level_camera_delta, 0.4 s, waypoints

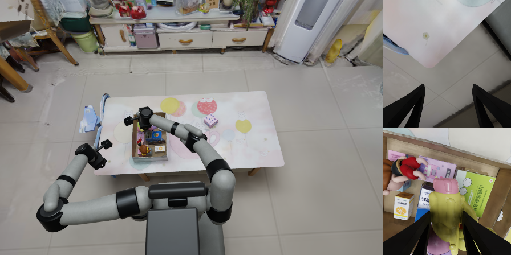R -286 1145 594, -15 99 -6, -31 1 95, 39. L -494 1099 359, -1 100 0, 74 1 -67, 60. Camera 1296, -1 89 46, 100 1 0

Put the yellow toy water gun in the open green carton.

R498534504501501501493 L500500500500500500501
